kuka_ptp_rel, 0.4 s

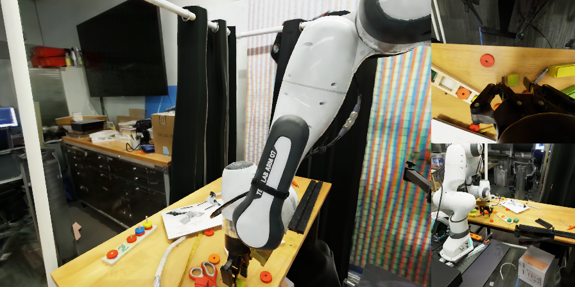R joints 15 20 0 -146 0 166 3, 435 113 24, 0 0 -100, -20 98 0, 52. Camera 118 473 539, 72 -65 -24, -68 -73 -3

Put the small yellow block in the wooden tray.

PTP_REL {A1 0.01, A2 -0.04, A3 0.00, A4 -0.05, A5 0.00, A6 -0.01, A7 0.00}
GRIP(52.4)
